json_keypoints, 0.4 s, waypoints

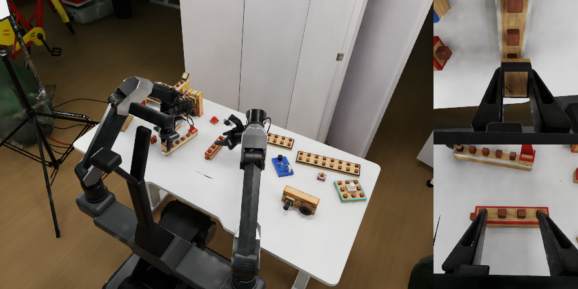R 428 8 88, -1 86 -50, 100 1 -1, 60. L 302 206 50, -18 3 -98, -20 -98 0, 31. Camera -457 -517 1042, 61 38 -69, 53 -85 0
{"right": {"points": [429.6, -95.5, 148.0, 388.0, 7.9, 88.0, 468.1, 8.8, 87.5]}, "left": {"points": [323.4, 201.7, 167.8, 297.3, 180.9, 49.8, 307.2, 230.7, 49.7]}}

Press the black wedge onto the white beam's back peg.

{"right": {"points": [429.6, -95.5, 147.7, 388.0, 7.8, 87.7, 467.9, 8.7, 87.1]}, "left": {"points": [323.7, 205.7, 161.1, 300.9, 199.3, 43.0, 304.9, 218.9, 42.9]}}
